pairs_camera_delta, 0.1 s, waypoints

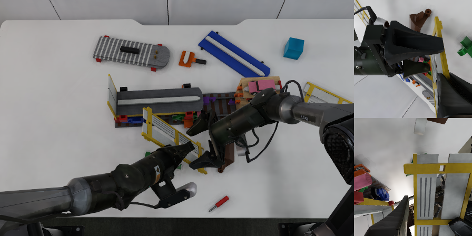R 44 79 753, -74 47 48, 4 74 -68, 99. L 0 88 709, 44 -17 88, -74 48 46, 6. Camera 845, -1 -38 -92

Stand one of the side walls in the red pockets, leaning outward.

R: position x=+22 y=-13 z=-14 rotation rx=+0.3 ry=+0.0 rz=-0.2 grip=+1 | L: position x=+0 y=+0 z=+0 rotation rx=+0.5 ry=-0.1 rz=-0.4 grip=-6
